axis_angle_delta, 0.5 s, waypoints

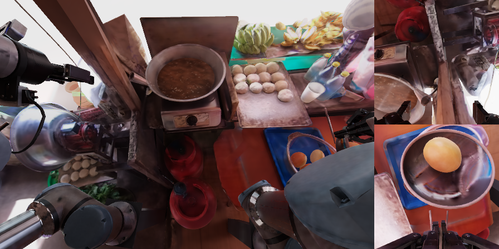R 365 -484 225, 4 35 -94, -99 11 0, 5. L 373 355 427, 50 -3 -87, 1 100 -3, 88. Camera 85 -12 759, 46 10 -88, 11 -99 -5

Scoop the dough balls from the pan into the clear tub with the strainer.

right position: -4.1 -0.8 -1.9; rotation: 0.17 0.20 -0.97 4.4; gripper: 0.0
